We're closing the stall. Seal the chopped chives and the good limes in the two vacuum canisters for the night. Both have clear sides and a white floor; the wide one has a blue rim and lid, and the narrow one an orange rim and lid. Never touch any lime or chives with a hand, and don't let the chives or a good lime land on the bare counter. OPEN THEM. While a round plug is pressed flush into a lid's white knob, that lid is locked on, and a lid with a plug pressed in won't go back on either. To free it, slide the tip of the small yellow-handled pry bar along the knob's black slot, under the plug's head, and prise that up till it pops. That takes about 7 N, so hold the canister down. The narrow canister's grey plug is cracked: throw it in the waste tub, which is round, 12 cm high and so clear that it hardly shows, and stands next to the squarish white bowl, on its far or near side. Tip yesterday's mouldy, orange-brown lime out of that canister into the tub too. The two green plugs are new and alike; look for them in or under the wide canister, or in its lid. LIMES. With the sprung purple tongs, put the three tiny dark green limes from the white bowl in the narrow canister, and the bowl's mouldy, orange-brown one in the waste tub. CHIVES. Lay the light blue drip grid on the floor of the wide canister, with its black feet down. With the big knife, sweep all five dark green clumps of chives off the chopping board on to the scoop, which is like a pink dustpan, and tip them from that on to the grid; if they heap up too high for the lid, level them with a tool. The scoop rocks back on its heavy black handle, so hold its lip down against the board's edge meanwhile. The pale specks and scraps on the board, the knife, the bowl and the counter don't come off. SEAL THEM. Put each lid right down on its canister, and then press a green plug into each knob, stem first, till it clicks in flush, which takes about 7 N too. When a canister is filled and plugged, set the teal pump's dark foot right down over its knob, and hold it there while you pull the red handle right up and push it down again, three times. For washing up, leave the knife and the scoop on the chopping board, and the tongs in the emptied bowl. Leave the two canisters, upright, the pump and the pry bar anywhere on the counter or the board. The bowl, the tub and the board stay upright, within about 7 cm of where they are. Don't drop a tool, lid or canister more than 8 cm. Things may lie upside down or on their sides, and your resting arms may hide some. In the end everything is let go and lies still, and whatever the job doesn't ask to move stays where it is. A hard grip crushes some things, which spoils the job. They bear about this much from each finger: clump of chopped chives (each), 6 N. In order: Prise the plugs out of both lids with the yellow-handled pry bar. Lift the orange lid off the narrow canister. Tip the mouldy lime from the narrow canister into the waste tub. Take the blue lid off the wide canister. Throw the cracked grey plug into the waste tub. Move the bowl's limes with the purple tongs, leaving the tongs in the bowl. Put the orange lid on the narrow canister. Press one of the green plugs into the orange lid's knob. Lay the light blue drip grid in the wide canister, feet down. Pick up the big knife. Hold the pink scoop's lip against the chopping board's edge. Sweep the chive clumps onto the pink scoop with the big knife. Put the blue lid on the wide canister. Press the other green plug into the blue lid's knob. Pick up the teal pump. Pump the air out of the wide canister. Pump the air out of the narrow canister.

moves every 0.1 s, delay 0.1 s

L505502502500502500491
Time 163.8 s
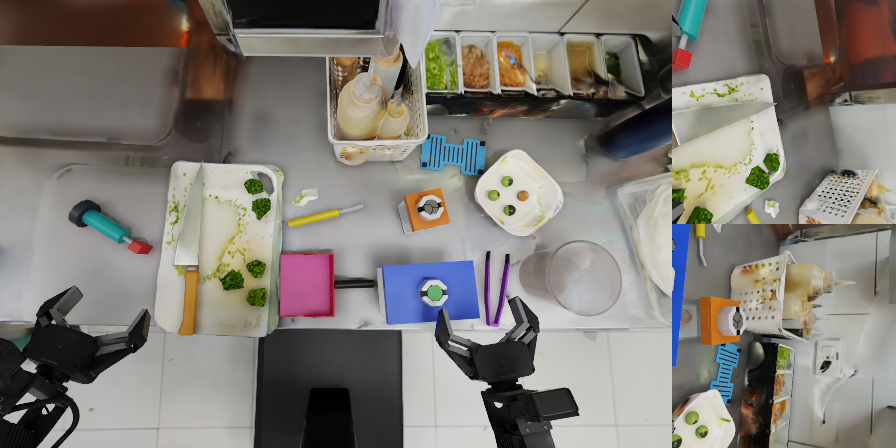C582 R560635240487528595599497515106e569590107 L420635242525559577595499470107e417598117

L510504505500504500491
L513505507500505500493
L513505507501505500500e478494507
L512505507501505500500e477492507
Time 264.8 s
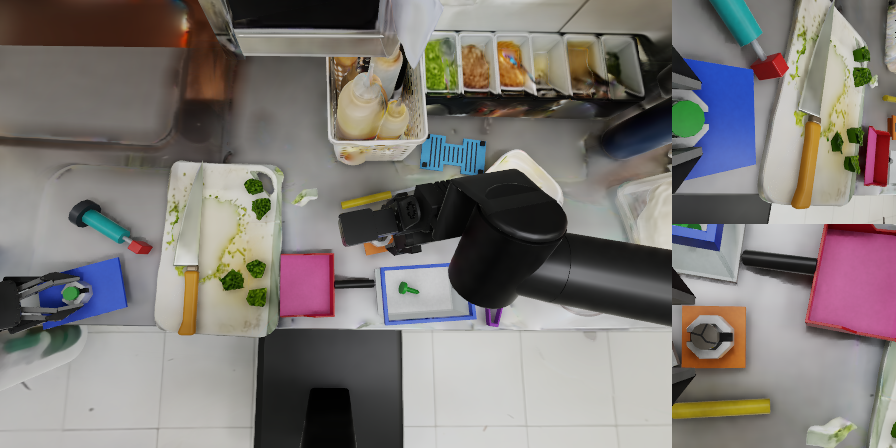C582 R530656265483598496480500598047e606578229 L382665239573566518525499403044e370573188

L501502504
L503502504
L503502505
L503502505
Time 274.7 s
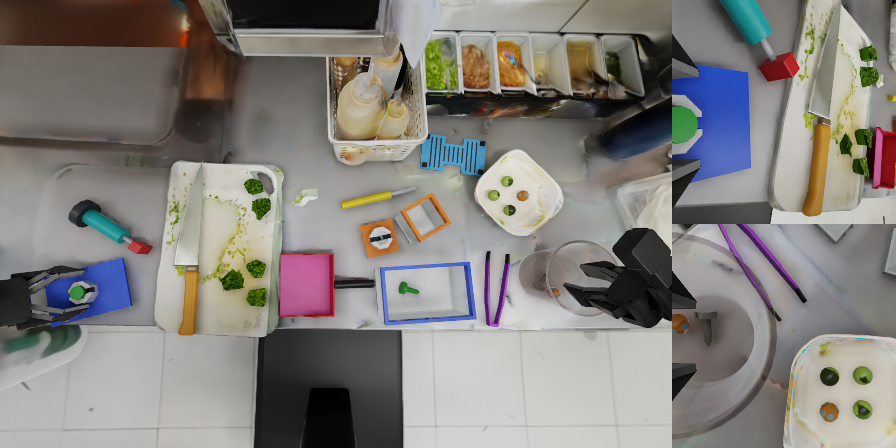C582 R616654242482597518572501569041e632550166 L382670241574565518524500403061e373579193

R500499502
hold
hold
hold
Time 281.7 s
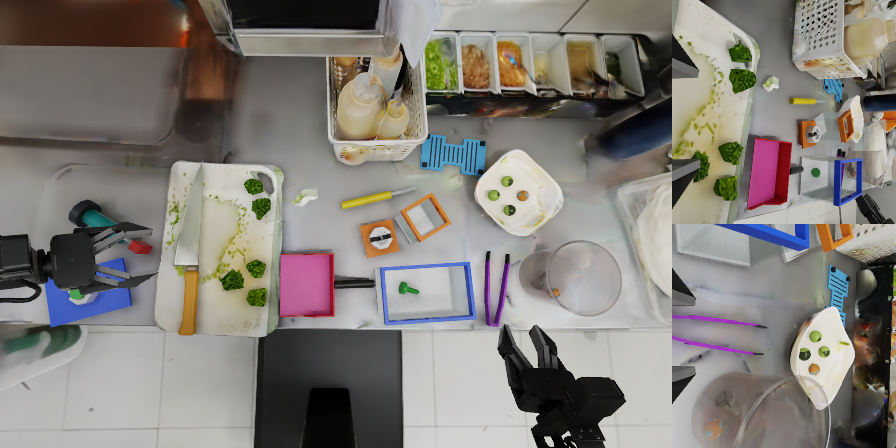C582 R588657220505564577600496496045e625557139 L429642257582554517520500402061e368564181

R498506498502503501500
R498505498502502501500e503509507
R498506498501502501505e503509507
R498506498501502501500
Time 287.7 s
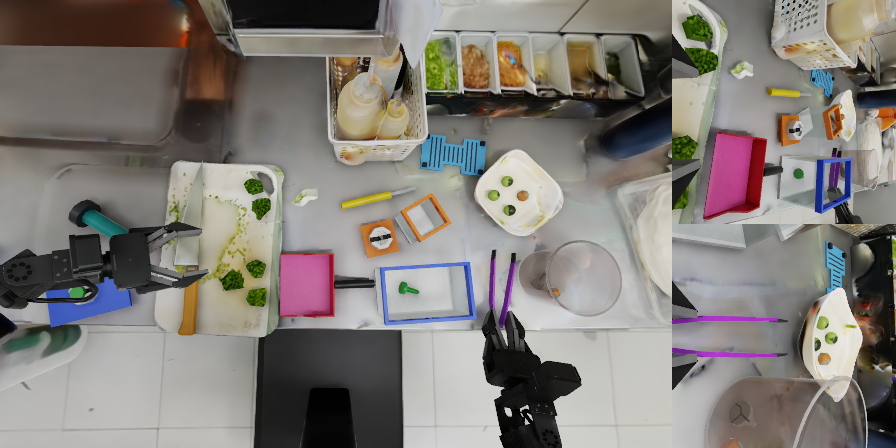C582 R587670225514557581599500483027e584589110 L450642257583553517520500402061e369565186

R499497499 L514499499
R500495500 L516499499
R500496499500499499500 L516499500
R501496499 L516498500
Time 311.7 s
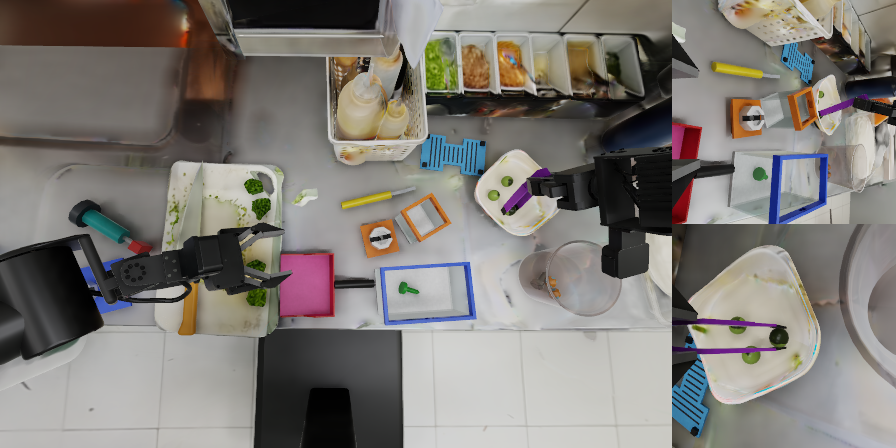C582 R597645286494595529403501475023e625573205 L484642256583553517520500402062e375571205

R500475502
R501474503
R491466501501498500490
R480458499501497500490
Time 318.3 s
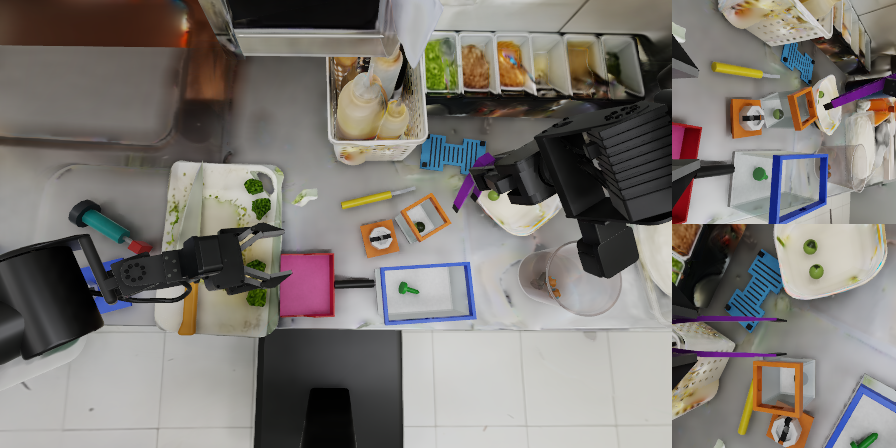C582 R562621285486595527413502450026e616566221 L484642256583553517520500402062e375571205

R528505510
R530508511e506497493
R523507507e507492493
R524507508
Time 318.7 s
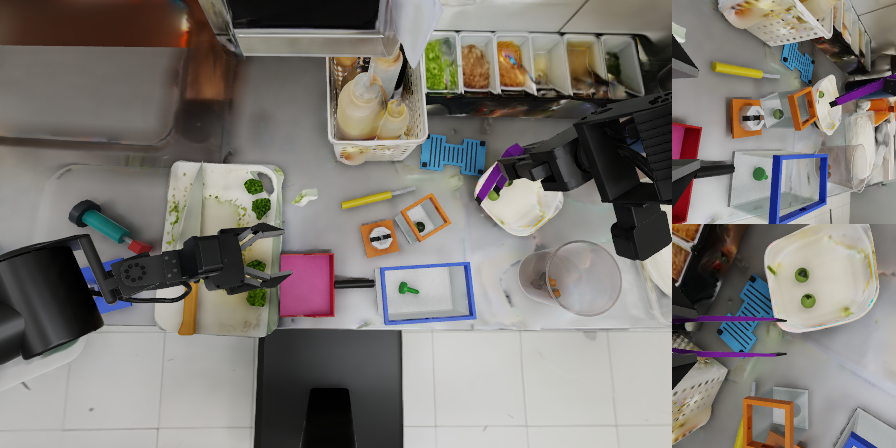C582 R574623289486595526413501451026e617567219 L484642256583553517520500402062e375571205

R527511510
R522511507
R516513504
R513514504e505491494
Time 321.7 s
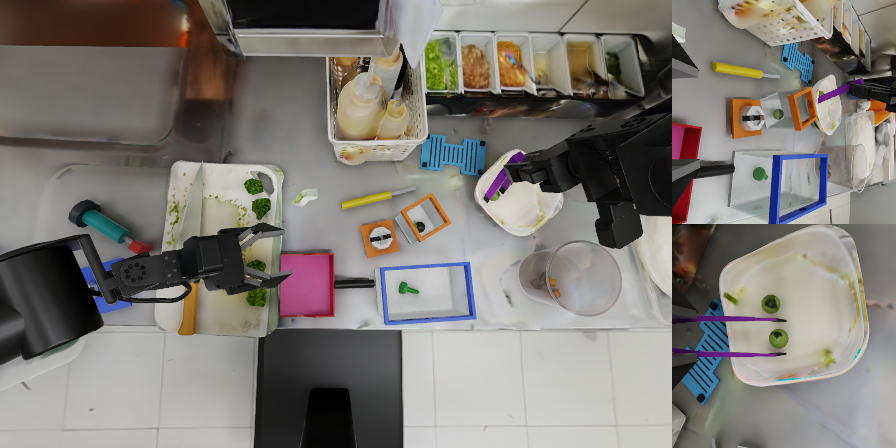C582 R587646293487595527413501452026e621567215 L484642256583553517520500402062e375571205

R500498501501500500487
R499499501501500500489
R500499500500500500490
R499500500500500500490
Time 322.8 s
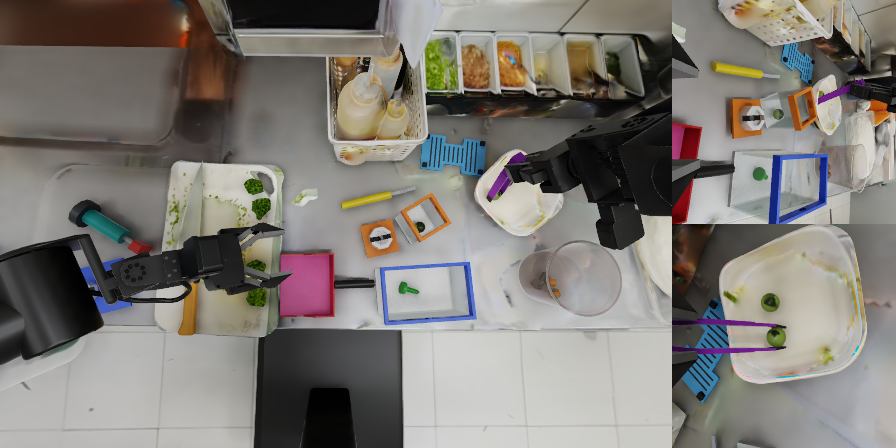C582 R587644293487596526413501452023e621565215 L484642256583553517520500402062e375571205

R501476502
R493468499
R484461496
R474457495
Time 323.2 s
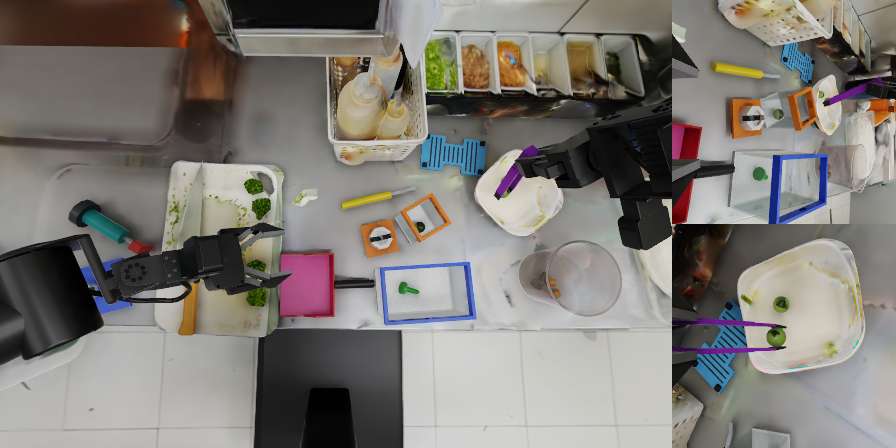C582 R585633292487596526412501452023e621562215 L484642256583553517520500402062e375571205

R468457493
R466461492
R467466492e493478508
R470481491e494481506
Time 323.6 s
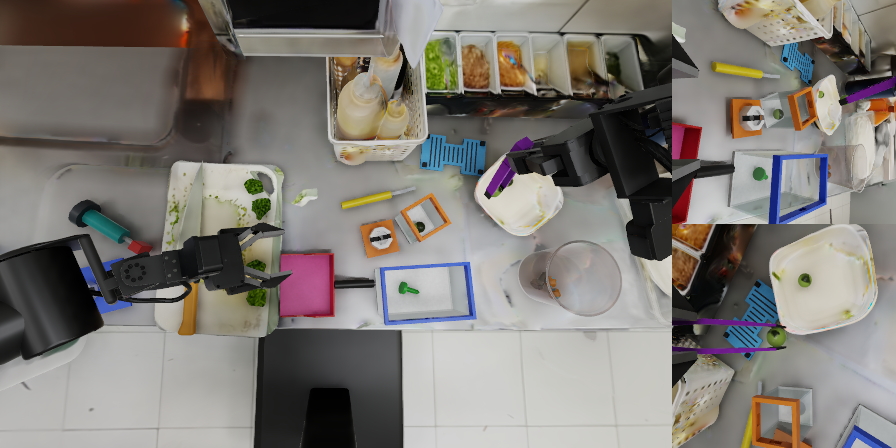C582 R571617288486595526412501452023e618557219 L484642256583553517520500402062e375571205

R472491492
R471503490
R470509490
R473511489
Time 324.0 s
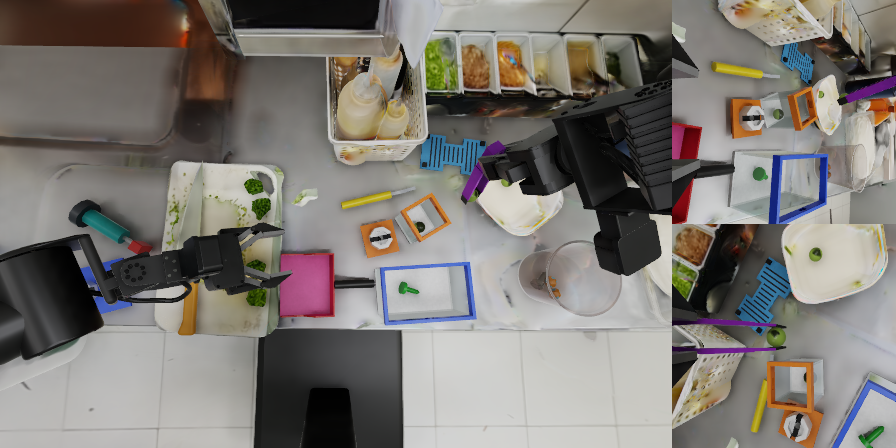C582 R559614285487595528412502452023e616553221 L484642256583553517520500402062e375571205

R482509492
R485508493
R486507494
R487508494
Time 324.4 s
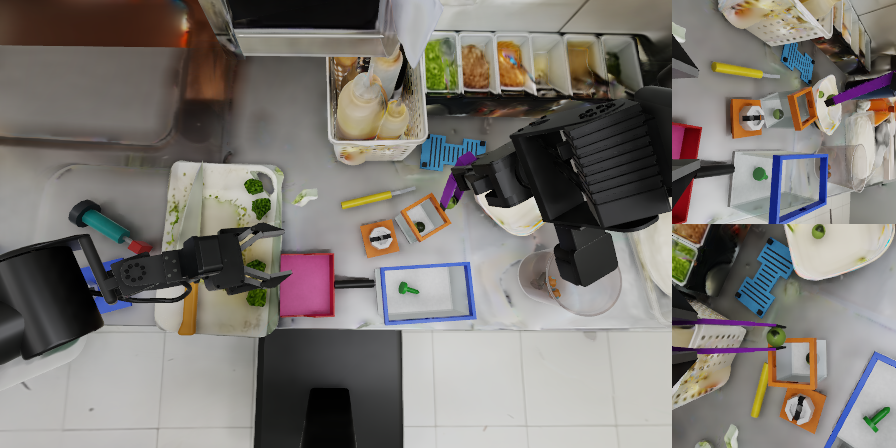C582 R551616282487595528412502452023e615554223 L484642256583553517520500402062e375571205

R490507496
R491505496
R493504496
R493505496
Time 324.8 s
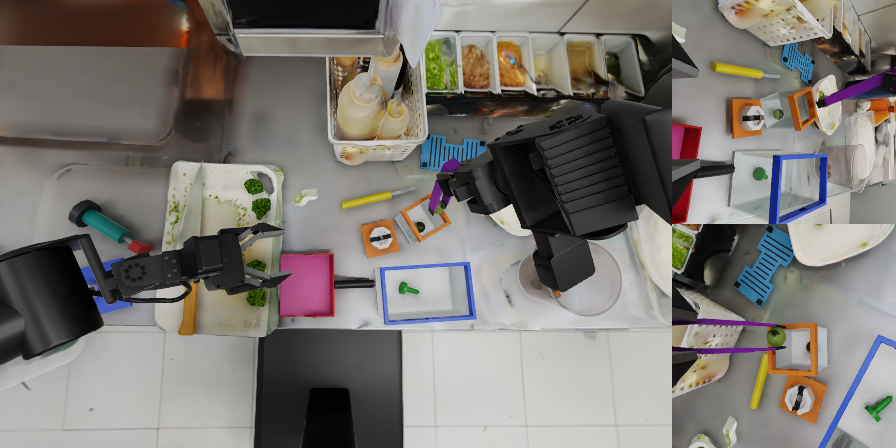C582 R547618281487595527412502452023e613554225 L484642256583553517520500402062e375571205

R493505497
R493505496
R495504497
R498503498
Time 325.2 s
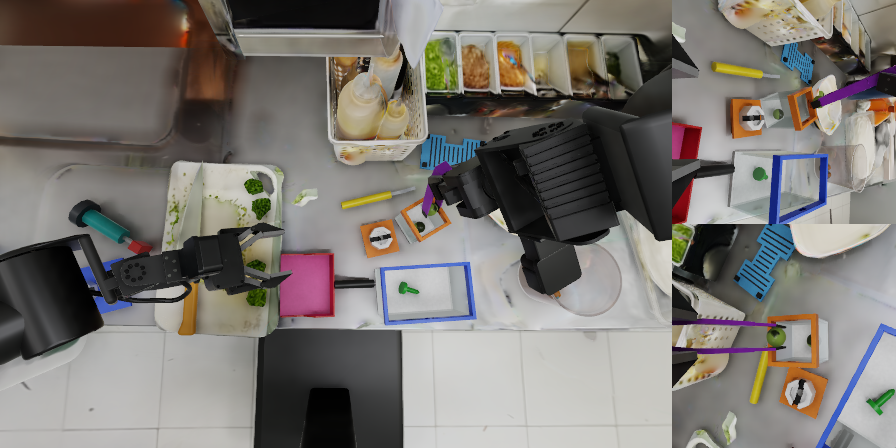C582 R544619280487595527412502452023e613555226 L484642256583553517520500402062e375571205

hold
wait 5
R501512498
R501523497
R501527495
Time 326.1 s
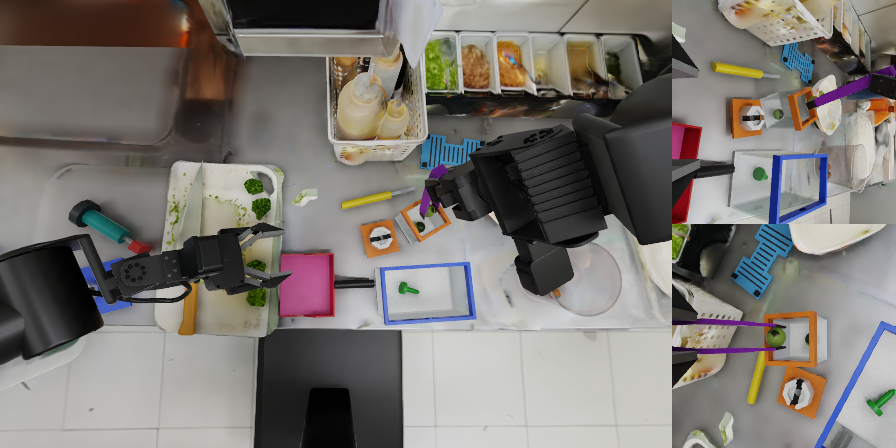C582 R544623280487595528412502452023e613556226 L484642256583553517520500402062e375571205

R501524496
R501520497
R501511498
R501509498
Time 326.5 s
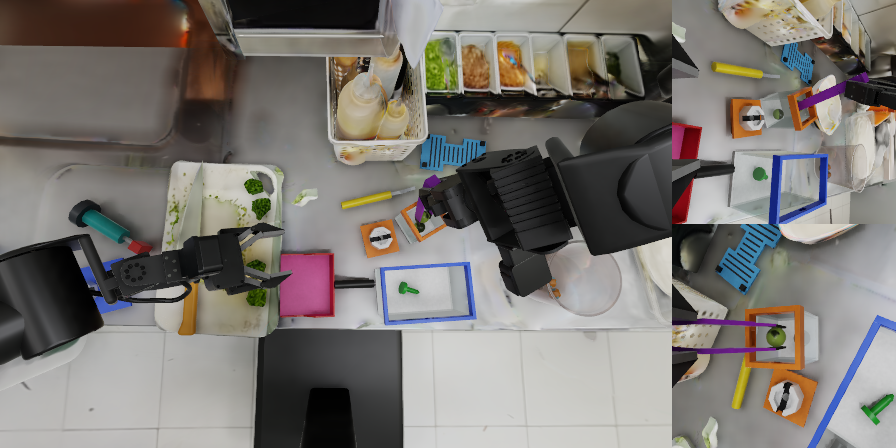C582 R544632279487595527413502452023e613560225 L484642256583553517520500402062e375571205

R501509500
R501510498
R501509499
R501508499
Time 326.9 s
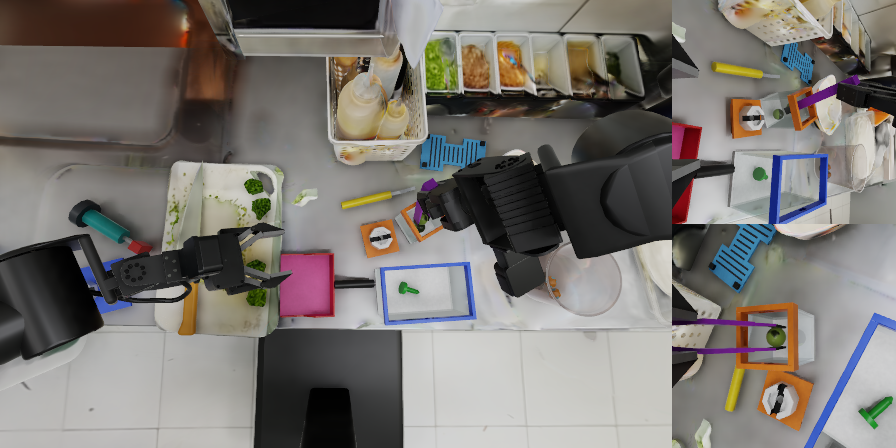C582 R544635278487595527413502452023e613562225 L484642256583553517520500402062e375571205

R501507499
R501507499
R500506499
R500503500499500501509
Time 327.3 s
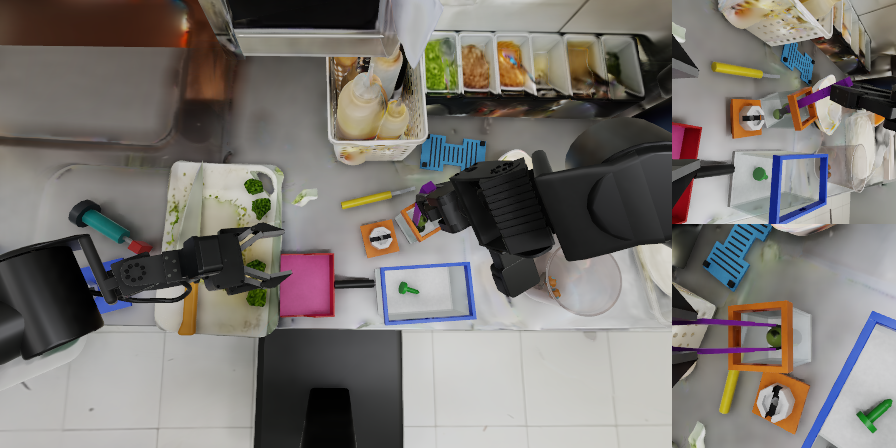C582 R544638278487595527412502452023e613563225 L484642256583553517520500402062e375571205

hold
hold
hold
hold
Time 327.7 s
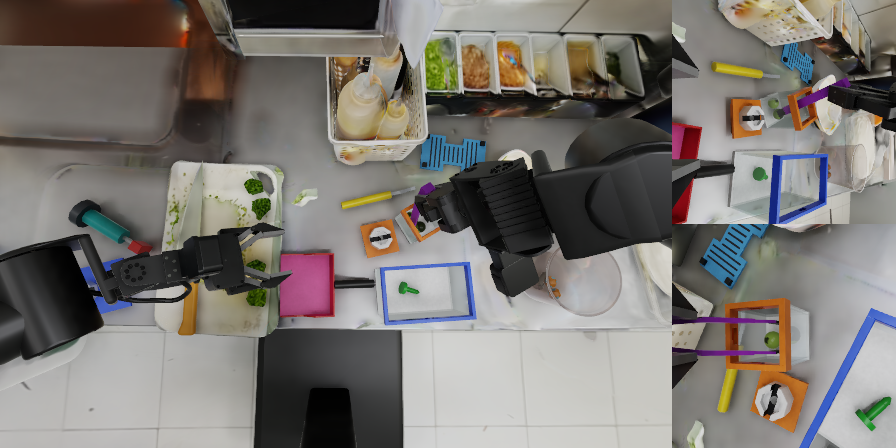C582 R544639278486596526412500452025e613563225 L484642256583553517520500402062e375571205

hold
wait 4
R499485501500500500509
R499470502
R498460506
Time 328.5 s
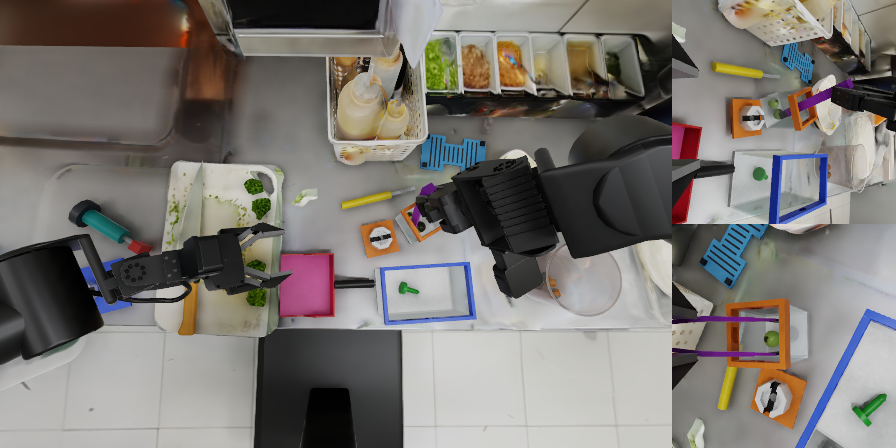C582 R544635277486596525413500452026e613562225 L484642256583553517520500402062e375571205

R498460506
R511470511
R524480516502500499500
R521489512
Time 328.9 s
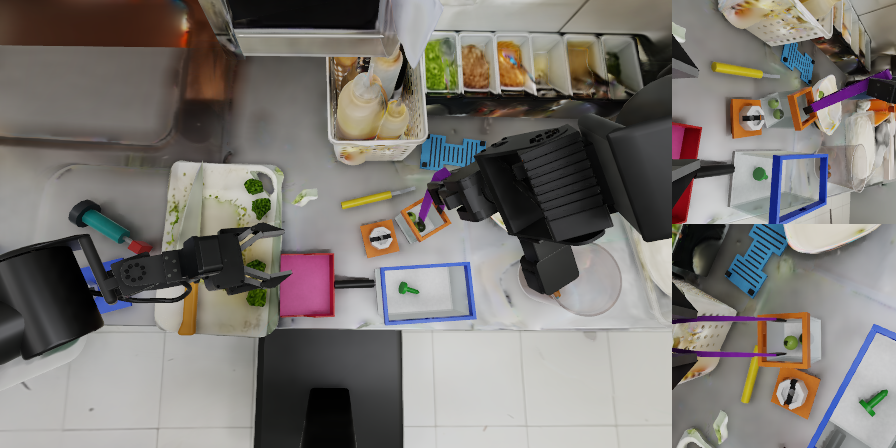C582 R547622280486596526413500451026e613556225 L484642256583553517520500402062e375571205

R521494511
R529498513
R535498516e506505493
R523499511e504505496
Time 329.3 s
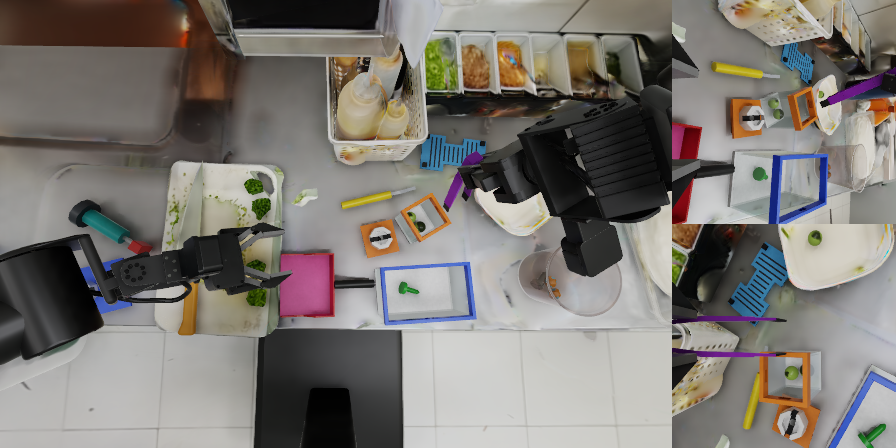C582 R558620285487595527413502451026e616555222 L484642256583553517520500402062e375571205

R521500510
R528500512
R526500511
R525503510
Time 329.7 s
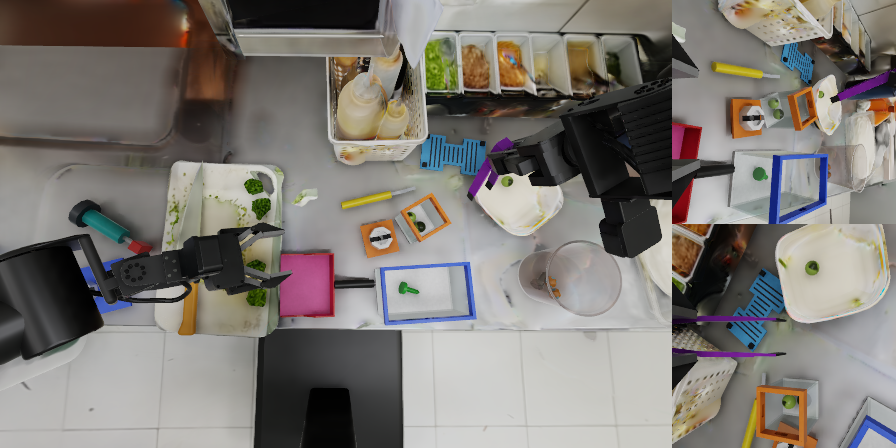C582 R569620290487595527413502451026e617557221 L484642256583553517520500402062e375571205

R529507512
R526506510
R524508510e503494495
R528511512e503493495
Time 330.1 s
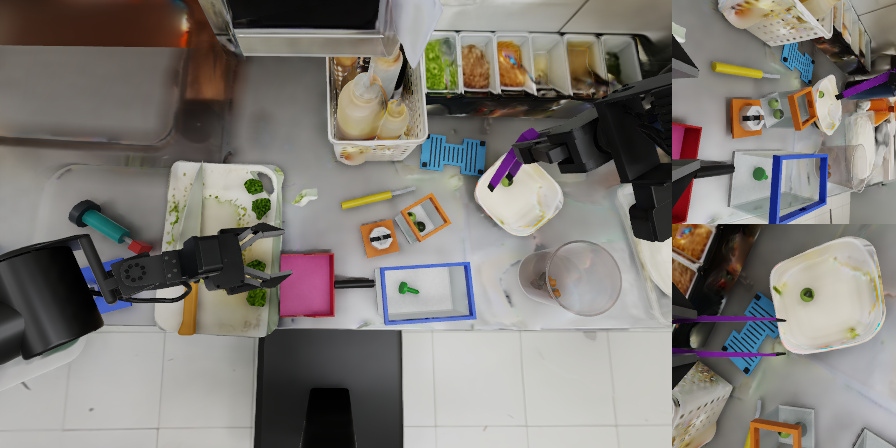C582 R579623294486595527413501451026e618557219 L484642256583553517520500402062e375571205

R533512513
R522508509
R517511506
R516513507
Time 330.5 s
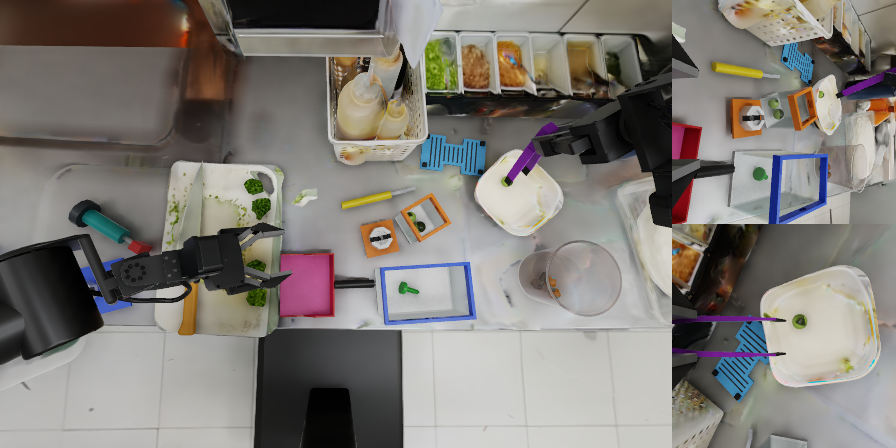C582 R590627299487595527413502451026e619556218 L484642256583553517520500402062e375571205

R516515505
R512512504
R508508502
R503509501
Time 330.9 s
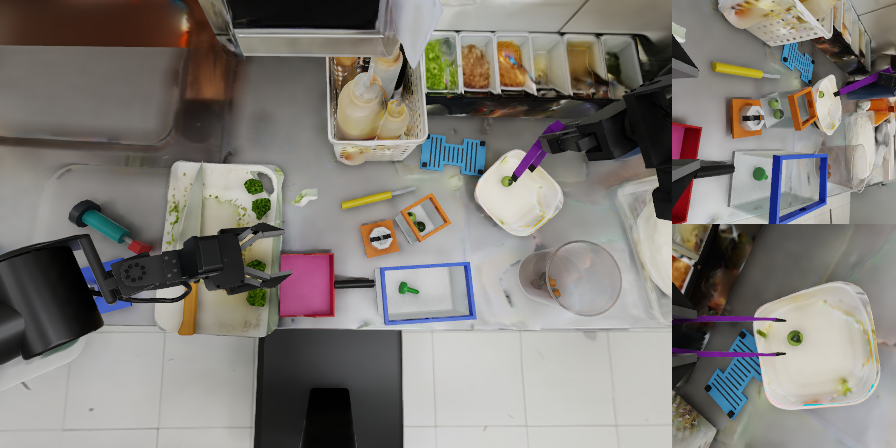C582 R595631301487595527413502452026e619557218 L484642256583553517520500402062e375571205

R501510500
R500510499
R500509500
R500509500
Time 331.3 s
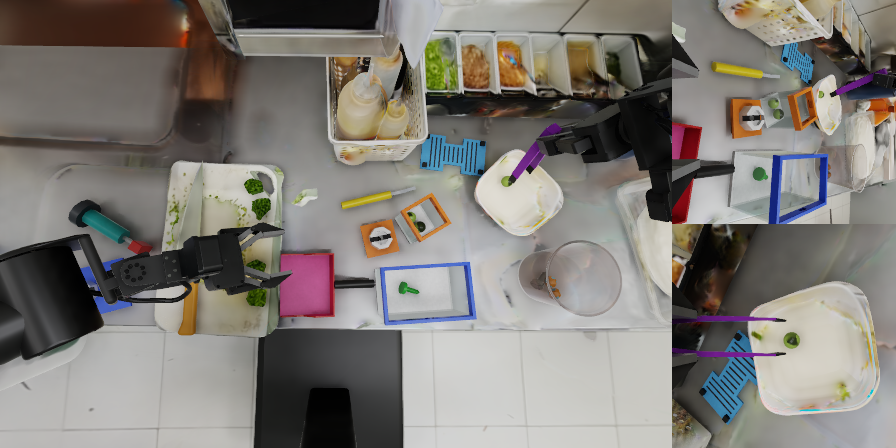C582 R596634301487595527413502452026e619558218 L484642256583553517520500402062e375571205

R500509499e500498500
R500507499e500497500
R501502500
hold
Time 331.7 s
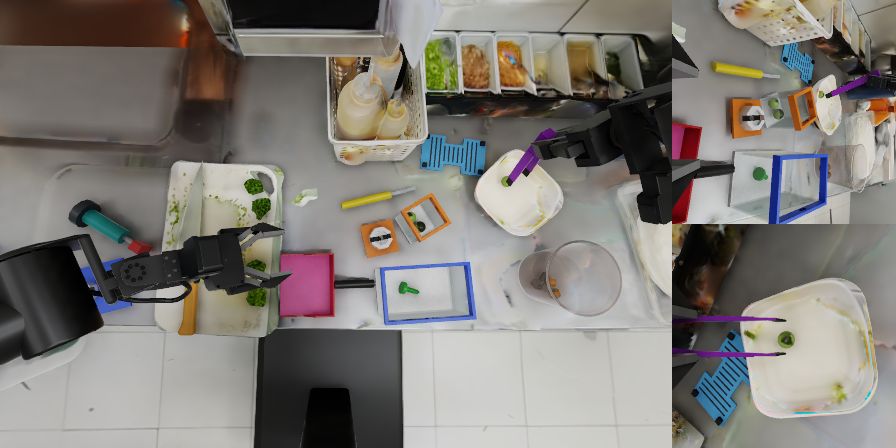C582 R596637301487596526413501452026e619558218 L484642256583553517520500402062e375571205

hold
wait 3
R498506501500500500505
R497511501
R498511498
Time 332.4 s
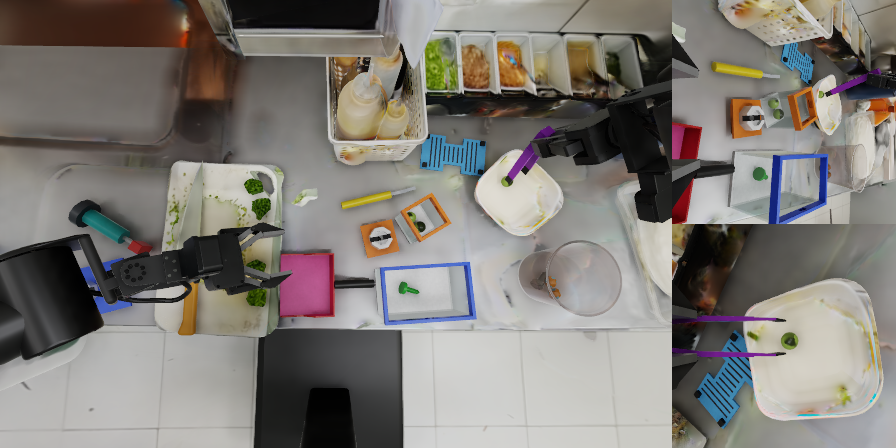C582 R595638302487595527413502452026e619558218 L484642256583553517520500402062e375571205

R500510498
R500510499
R500511499
R501507499
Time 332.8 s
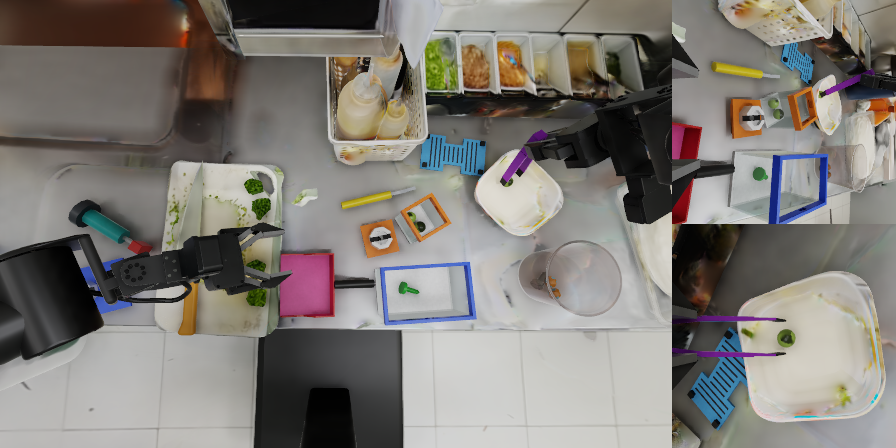C582 R595642301487595527413502452026e618560219 L484642256583553517520500402062e375571205

R501507499
R501508499
R501509498
R501507498
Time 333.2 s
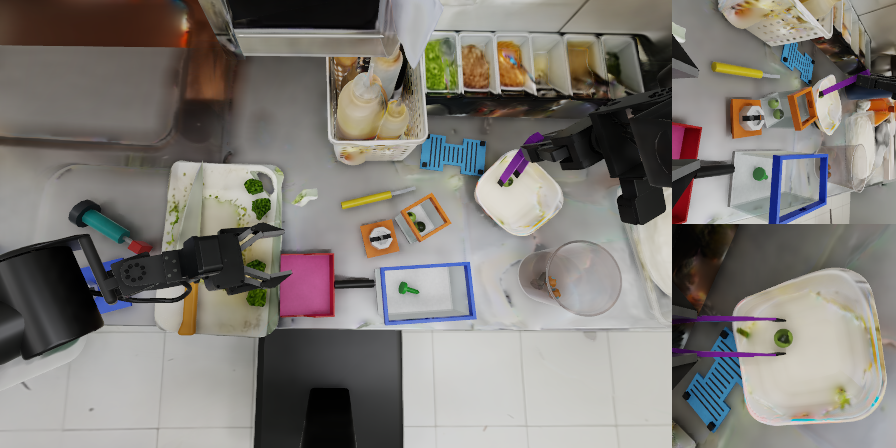C582 R595644301487595527413501452026e618561219 L484642256583553517520500402062e375571205

R501504499500500500490
R501502499
R501502499499500500487
R501502499499500500489
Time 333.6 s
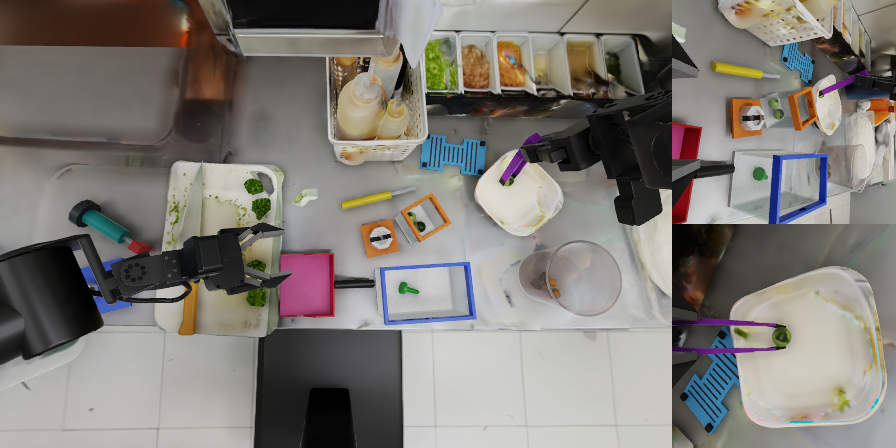C582 R595645301486595527412501452023e618561219 L484642256583553517520500402062e375571205

R501502499500500500489
R501501499500500500490
R501501499
hold
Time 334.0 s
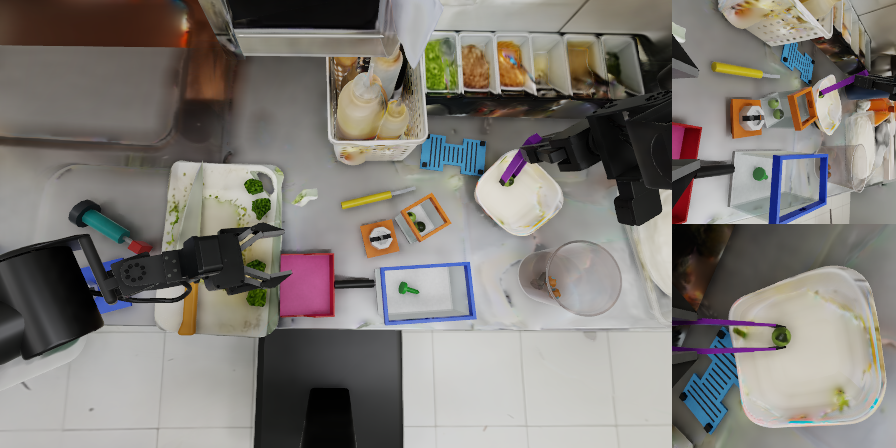C582 R595645301486595527413501452023e618561219 L484642256583553517520500402062e375571205

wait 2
R500491499
R500482499
R498474503
R498473504
R489467500
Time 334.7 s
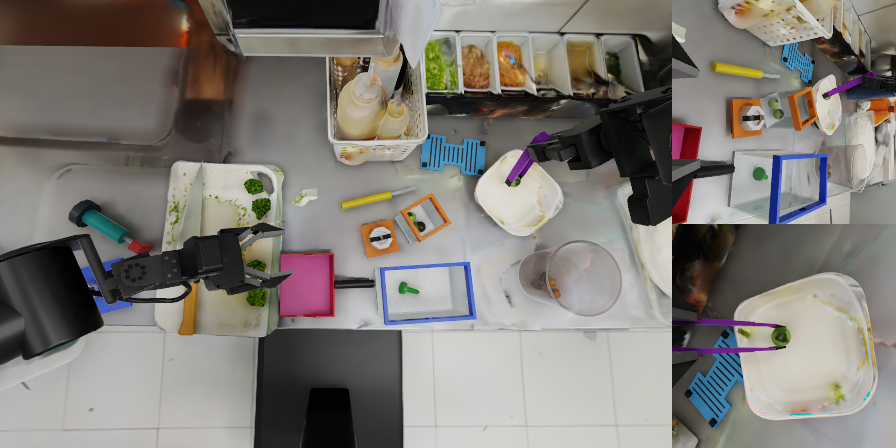C582 R595640300487596526412501452023e619559218 L484642256583553517520500402062e375571205

R481461495
R472459493
R468461491
R462462488
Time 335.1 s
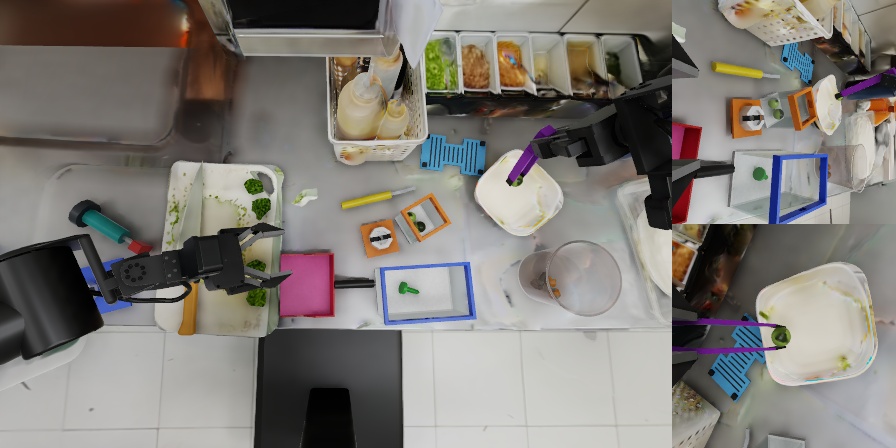C582 R587626297487596526412501452023e619555218 L484642256583553517520500402062e375571205

R460462487
R464472489
R469481491
R469493489
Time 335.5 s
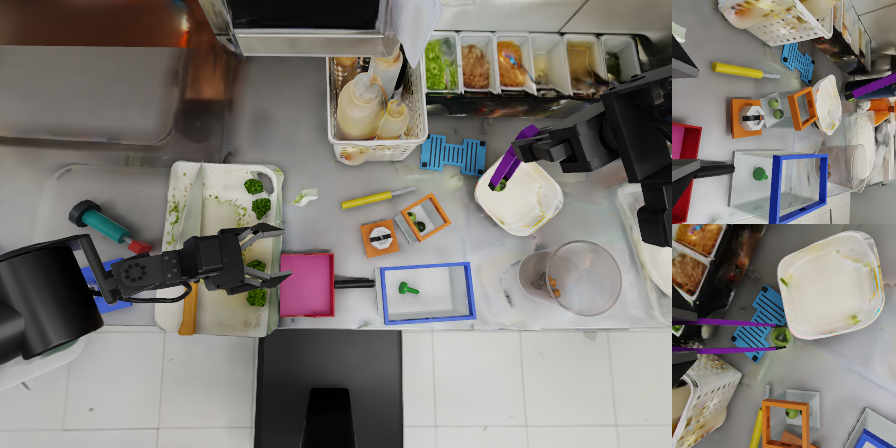C582 R572614291487596526412501452023e617551220 L484642256583553517520500402062e375571205

R468500488e496491503
R478503491e497492502
R480504491
R474506489
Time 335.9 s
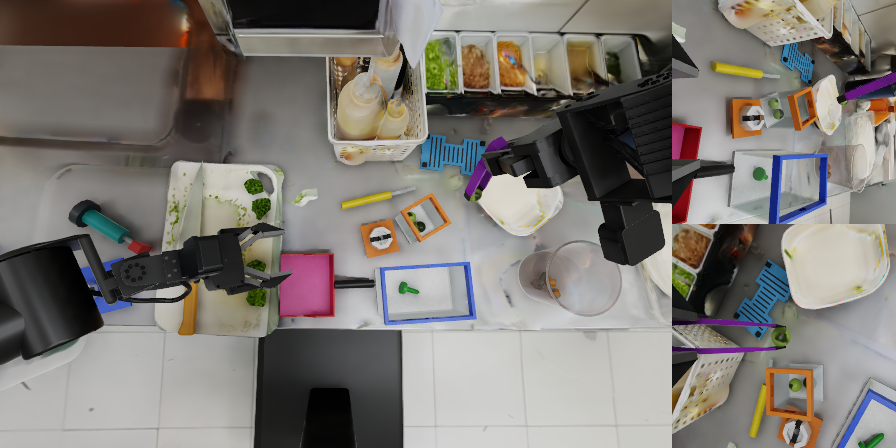C582 R561615287487595527412501452023e616549221 L484642256583553517520500402062e375571205

R471507487
R480506491
R484505493
R485505494
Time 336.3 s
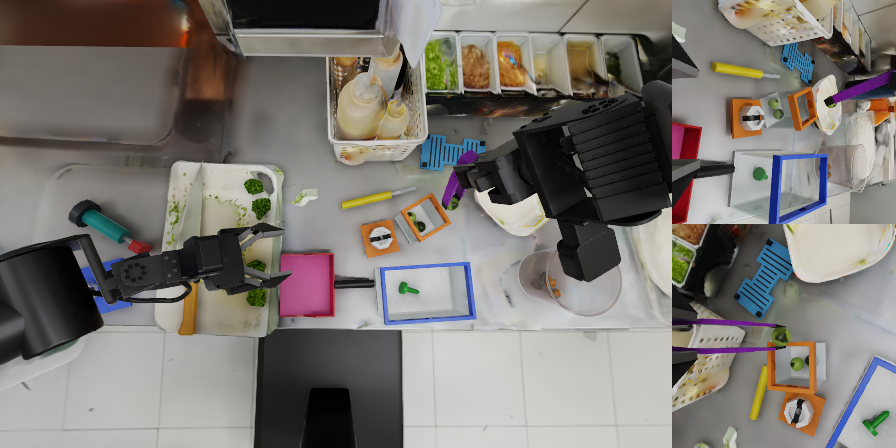C582 R552617283487595527412501452023e614549223 L484642256583553517520500402062e375571205

R486505493
R489504495
R491503496
R492502496
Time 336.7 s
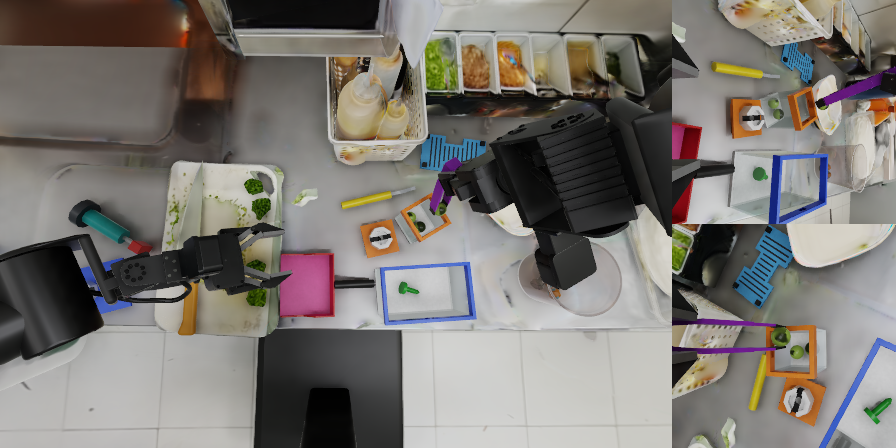C582 R547619281487595527412501452023e613550224 L484642256583553517520500402062e375571205

R492502497
R492502497
R492502497
R494501497
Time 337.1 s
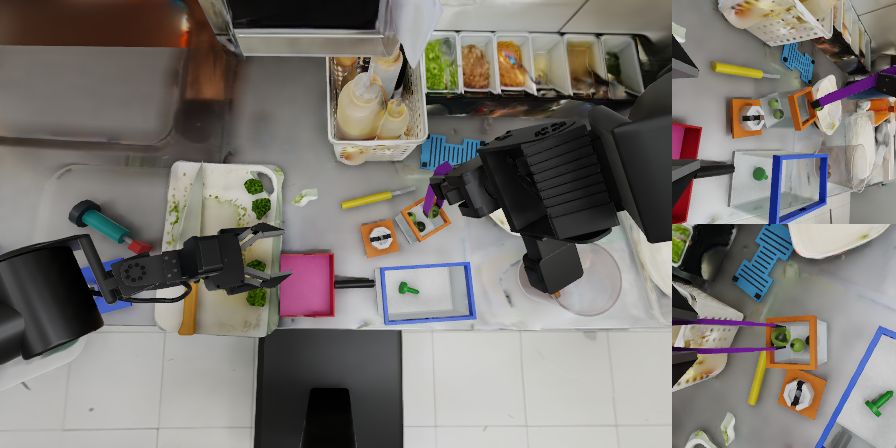C582 R545620280487595527412501452023e613550225 L484642256583553517520500402062e375571205

R497500498
hold
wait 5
R500509500
R500520500
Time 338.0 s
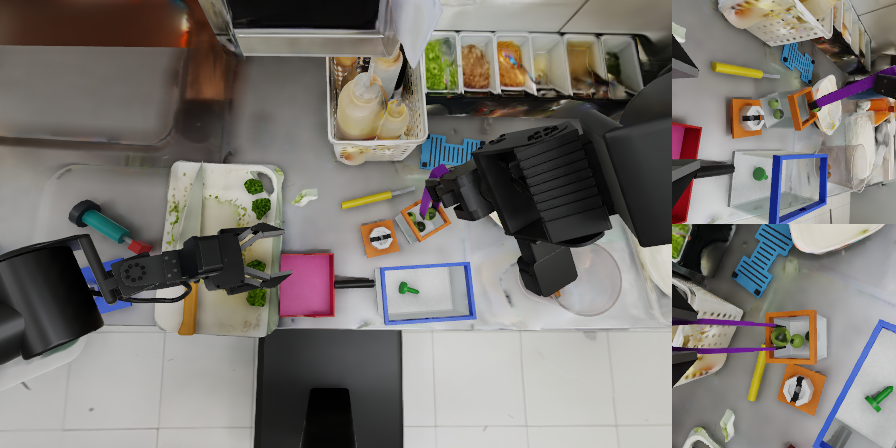C582 R543621280486595527412501452023e612551226 L484642256583553517520500402062e375571205

R501525497
R501521496
R501517497
R501510498
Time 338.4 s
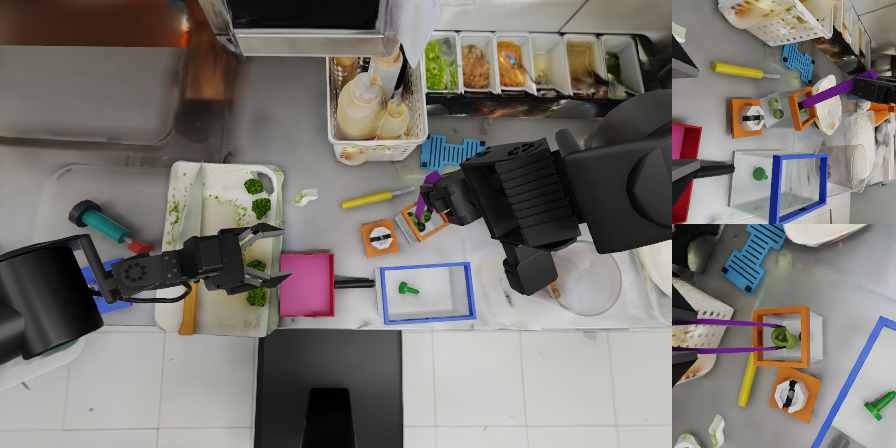C582 R544629279486595527412501452023e613554226 L484642256583553517520500402062e375571205

R501508499
R501508500
R501509499
R500509499
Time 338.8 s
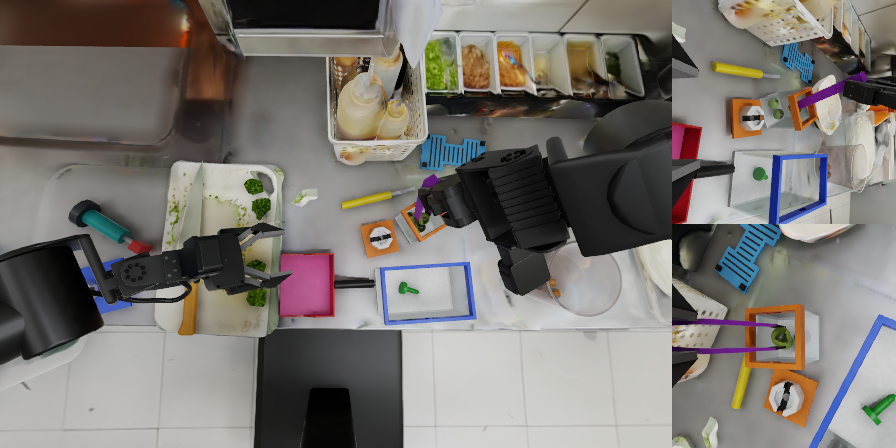C582 R544632279486595527413501452023e613556226 L484642256583553517520500402062e375571205

R500508499
R500508498
R500507499
R500504499499501500509
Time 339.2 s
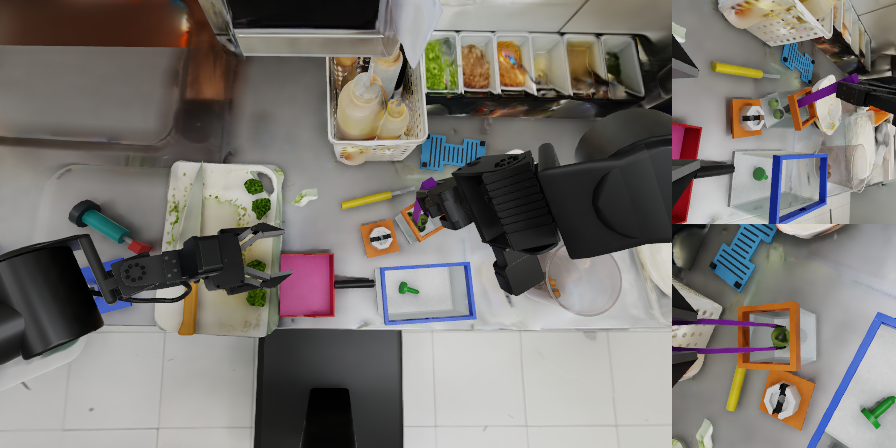C582 R544635279486595527412501452023e613557226 L484642256583553517520500402062e375571205

hold
hold
hold
hold
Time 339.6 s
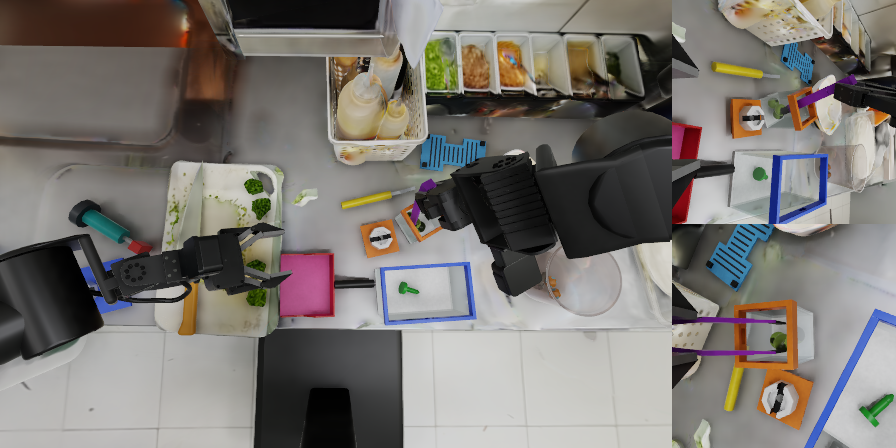C582 R544636278487596526412501452025e613557226 L484642256583553517520500402062e375571205

hold
hold
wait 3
R500497500 L505502501
R500493501 L510505502
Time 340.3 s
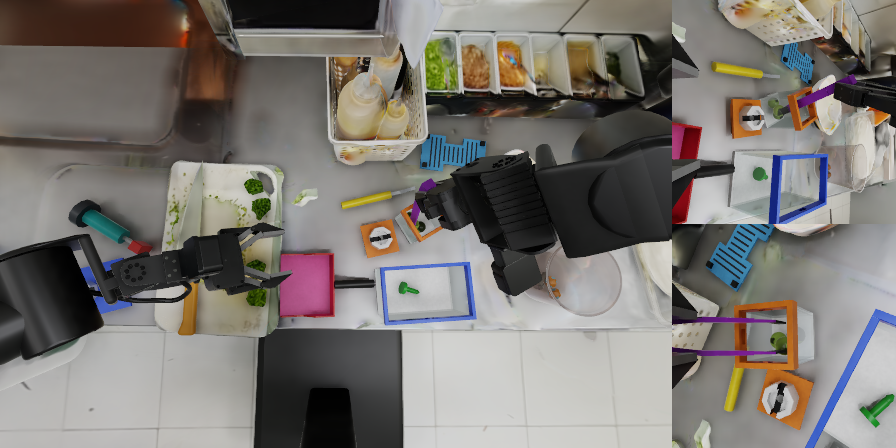C582 R544636278487596526412501452025e613557226 L485642256583553517520500402062e375571206

R500491502 L513508502500500501500
R500490502 L513508502
R500489502 L513507502499501502500
R500489502 L512508503
